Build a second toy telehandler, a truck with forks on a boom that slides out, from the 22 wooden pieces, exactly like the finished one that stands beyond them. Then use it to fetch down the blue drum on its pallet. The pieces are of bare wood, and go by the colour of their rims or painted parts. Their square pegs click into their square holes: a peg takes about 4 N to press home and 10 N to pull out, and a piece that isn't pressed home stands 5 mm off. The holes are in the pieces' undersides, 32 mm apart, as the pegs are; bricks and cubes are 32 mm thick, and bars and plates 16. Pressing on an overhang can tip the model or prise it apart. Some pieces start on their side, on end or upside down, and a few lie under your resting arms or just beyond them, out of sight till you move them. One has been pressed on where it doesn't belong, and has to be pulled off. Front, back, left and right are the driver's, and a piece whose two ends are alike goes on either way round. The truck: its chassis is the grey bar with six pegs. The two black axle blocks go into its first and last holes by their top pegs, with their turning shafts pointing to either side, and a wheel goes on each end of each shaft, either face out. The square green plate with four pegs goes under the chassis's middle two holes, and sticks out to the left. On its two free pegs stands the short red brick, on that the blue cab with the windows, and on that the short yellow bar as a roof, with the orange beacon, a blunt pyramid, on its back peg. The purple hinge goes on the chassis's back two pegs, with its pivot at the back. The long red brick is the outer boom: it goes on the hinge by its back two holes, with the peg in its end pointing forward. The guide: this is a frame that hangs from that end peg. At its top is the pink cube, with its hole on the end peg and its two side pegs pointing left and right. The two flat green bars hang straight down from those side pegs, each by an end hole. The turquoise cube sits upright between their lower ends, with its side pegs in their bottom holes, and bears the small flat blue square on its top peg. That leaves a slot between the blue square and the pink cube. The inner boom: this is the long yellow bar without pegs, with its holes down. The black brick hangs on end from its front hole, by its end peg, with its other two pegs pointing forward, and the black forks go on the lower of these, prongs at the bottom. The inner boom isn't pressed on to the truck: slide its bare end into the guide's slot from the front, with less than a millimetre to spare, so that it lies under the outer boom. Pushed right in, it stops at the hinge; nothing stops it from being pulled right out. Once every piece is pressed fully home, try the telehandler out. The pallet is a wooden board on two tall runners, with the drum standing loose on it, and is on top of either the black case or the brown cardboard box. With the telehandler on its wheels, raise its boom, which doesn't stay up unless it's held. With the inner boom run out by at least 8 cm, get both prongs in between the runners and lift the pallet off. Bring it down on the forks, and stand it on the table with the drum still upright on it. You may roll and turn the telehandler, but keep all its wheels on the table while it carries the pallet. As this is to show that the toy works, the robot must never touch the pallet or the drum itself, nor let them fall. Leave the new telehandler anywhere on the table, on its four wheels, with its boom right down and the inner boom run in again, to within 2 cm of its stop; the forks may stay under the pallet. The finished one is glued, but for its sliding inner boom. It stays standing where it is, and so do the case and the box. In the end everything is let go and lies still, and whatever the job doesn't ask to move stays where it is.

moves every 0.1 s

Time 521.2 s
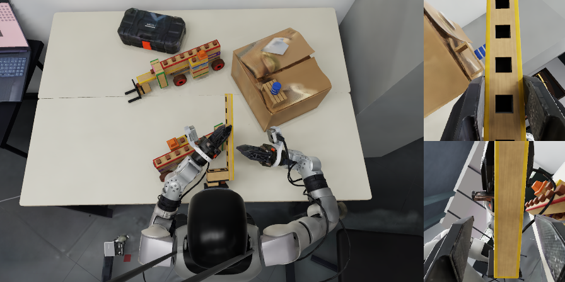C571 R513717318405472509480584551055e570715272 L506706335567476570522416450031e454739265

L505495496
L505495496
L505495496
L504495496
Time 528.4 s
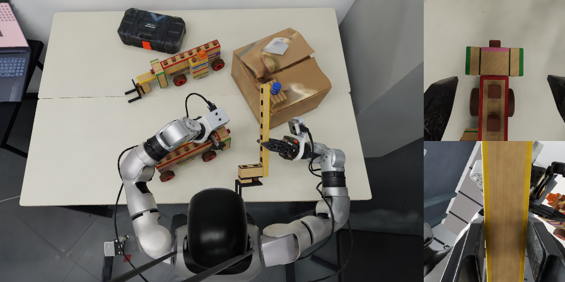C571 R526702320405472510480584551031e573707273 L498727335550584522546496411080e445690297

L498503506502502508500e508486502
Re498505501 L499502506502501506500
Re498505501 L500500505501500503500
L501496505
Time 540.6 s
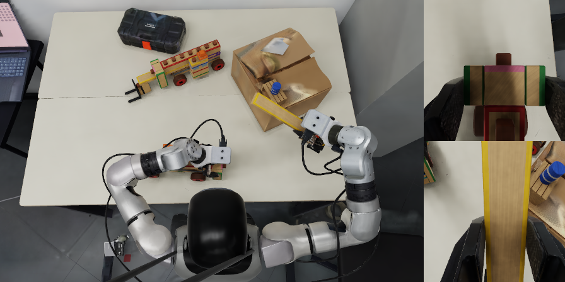C571 R552696330446569547543474587031e578681264 L499736312551586496493500400063e436690293

R512524496499493477490
R510532491496492477490
R505536488494492480490
R502538485493493484490
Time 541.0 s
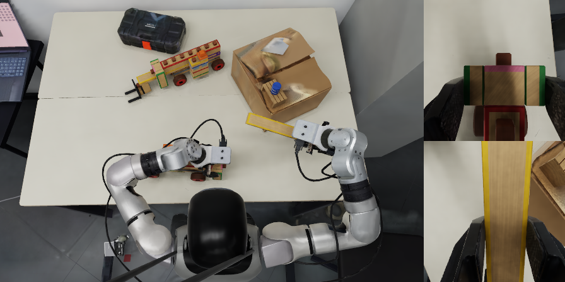C571 R554707326460583537527472592031e578680263 L499736312551586496493500400063e436690293

R500535487493494487490
R497533486493495490490
R495534486493495491490
R497537484491496491490
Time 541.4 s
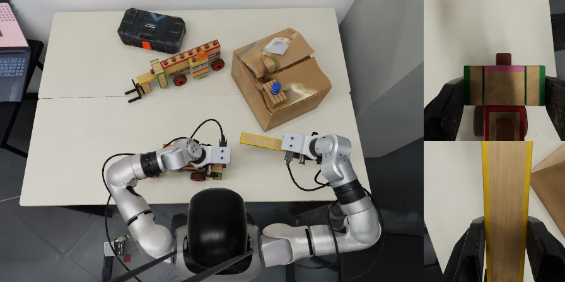C571 R552720320467591525518480596031e578680262 L499736312551586496493500400063e436690293

R498524491495497494490
R497525490495498494490
R496529487494498494490
R494533484492497494490
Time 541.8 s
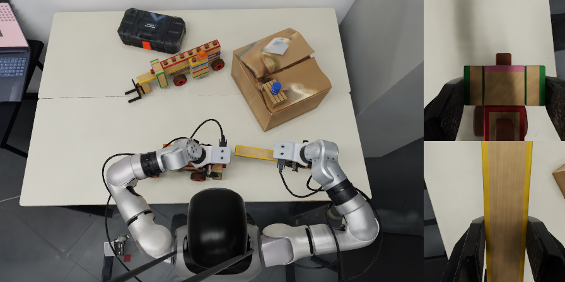C571 R549729315470594515513489598031e578683263 L499736312551586496493500400063e436690293

R497525490495498495490
R497521492496499496490
R497518494497499496490
R497517493497499497490
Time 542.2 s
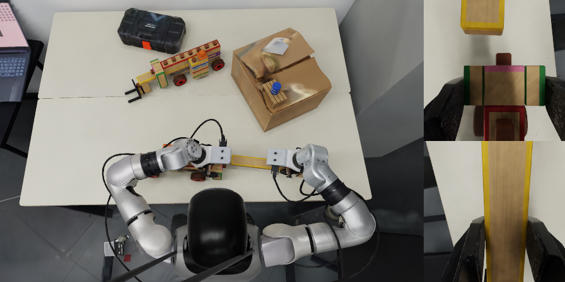C571 R547737311473596507511496599031e579687265 L499736312551586496493500400063e436690293

R498514495499499497490
R499512497499499497490
R499510498
R500509499500499497490
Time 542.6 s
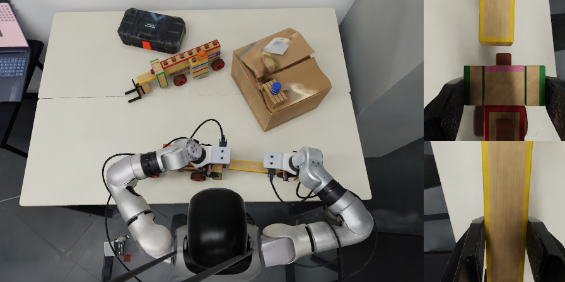C571 R546741309474596504511499599031e579689265 L499736312551586496493500400063e436690293

R500508499
R499508499500499498490
R499508499
R500506500
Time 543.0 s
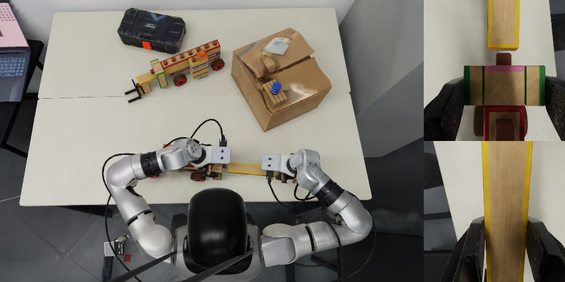C571 R545743307474597502510500599031e579690266 L499736312551586496493500400063e436690293

R501503502
R501502502
R501501502
R501501503
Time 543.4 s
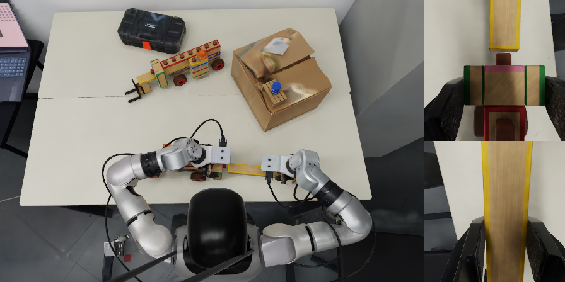C571 R545744307475597502510500600031e579690266 L499736312551586496493500400063e436690293

R502501503
R502501502
hold
hold
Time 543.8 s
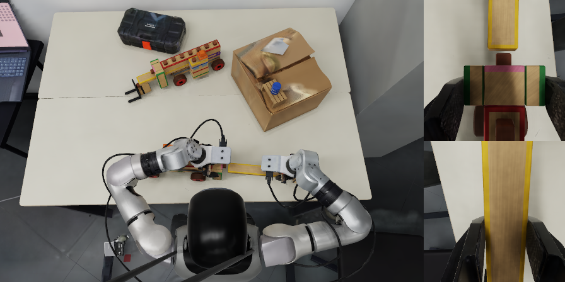C571 R545744308476597503510499600031e579690266 L499736312551586496493500400063e436690293

hold
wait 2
R497499501499500499490
R494499502
R492501501
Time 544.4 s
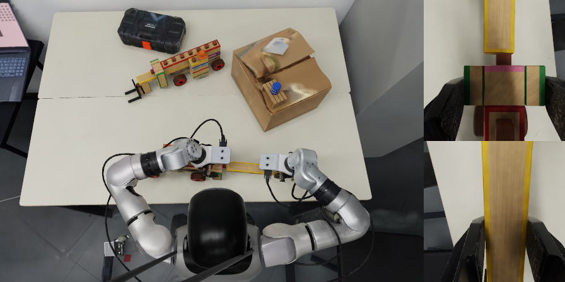C571 R544743309476597504509498600031e578691267 L499736312551586496493500400063e436690293

R493502499
R493501499
R494501499
R495501499
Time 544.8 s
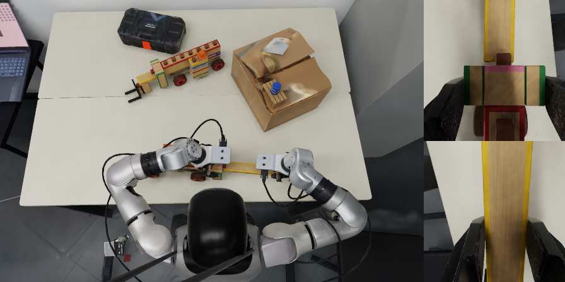C571 R542744309477597503510499600031e578693269 L499736312551586496493500400063e436690293

R496501500
R496501500
R495500499
R495501499
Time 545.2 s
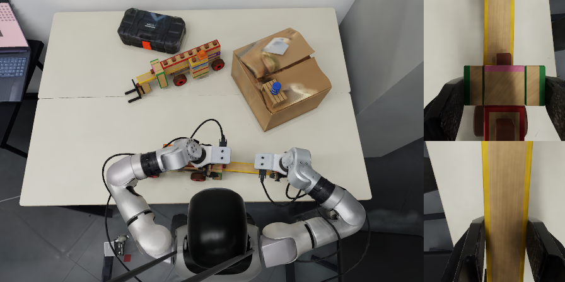C571 R541744309477597503510499599031e577694270 L499736312551586496493500400063e436690293

R495503499
R495503500
R494503500
R493502499500498501490
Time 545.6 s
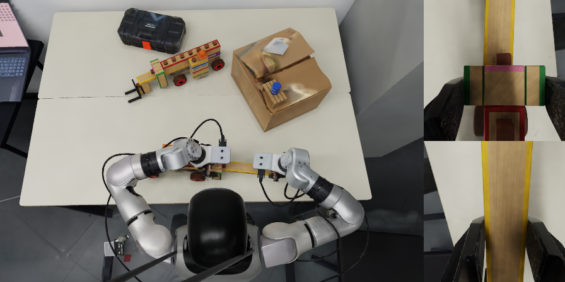C571 R540745309477597503511499599031e577694271 L498736312551586497493500400063e436690293

R491500499
R488500499500498502490 L502499499
R486501499500497503490 L502499499
R500500500500500500490 L502499499
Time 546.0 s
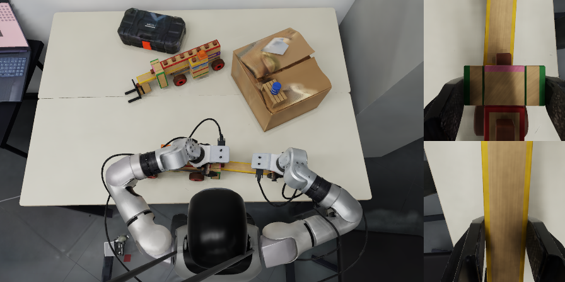C571 R539745309478597504512499599031e576695272 L497736312550587497495500400063e435690293

R500500500 L503499499
L503499499
R497501500 L502500499
R497501500 L502500499
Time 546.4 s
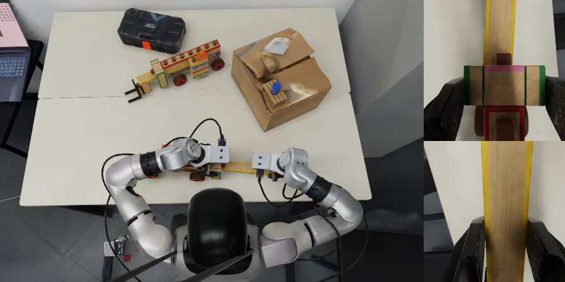C571 R540745309478598503512499599031e577695272 L498736312550586497494500400063e436690293

R497501500 L502499499
R500500500500498501490
R503500500500496502490
R505500500500495502490
R503500500500496502490
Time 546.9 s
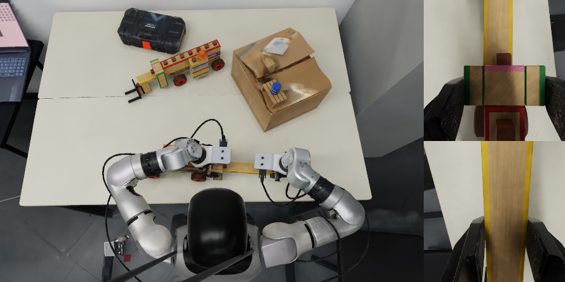C571 R541745309478597503509499600031e577694271 L499736312551586496492500400063e436691293

L498501501
L497501501
L497501501
L497501501
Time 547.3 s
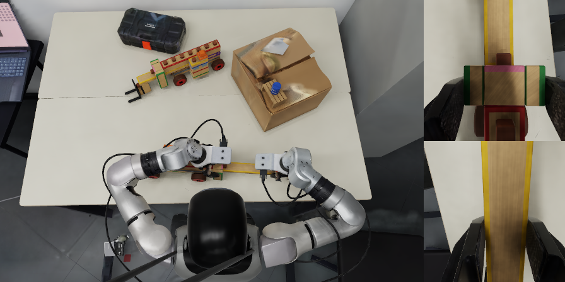C571 R541745310477597504507498600031e577694270 L499735312552585496492500400063e436691293

L498502501
L498501501
L498501501
hold
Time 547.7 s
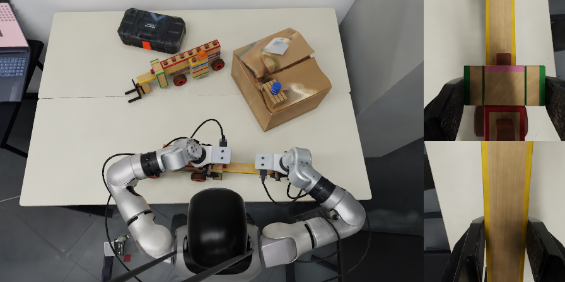C571 R541745309476597503507498600031e577694270 L499736312551586496492500400063e436690293

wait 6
R499498498499501499490
R498496496499502498490
R498496495
R496499496
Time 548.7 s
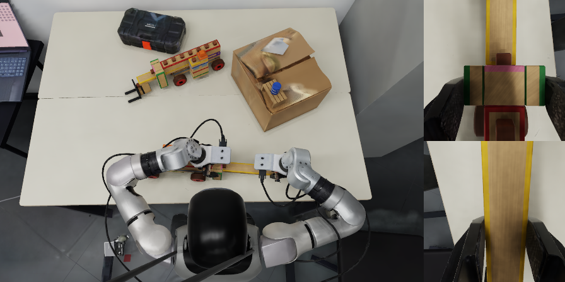C571 R541744309478598503509499600031e577694271 L499736312551586496492500400063e436690293

R495500498
R494502500
R495504500
R495504500
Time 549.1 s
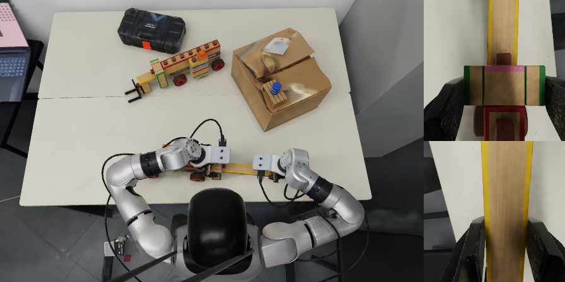C571 R540745308478597502510501599031e577694271 L498736312551586496493500400063e436690293

R495503501
R494501503
R493500503
R493500503
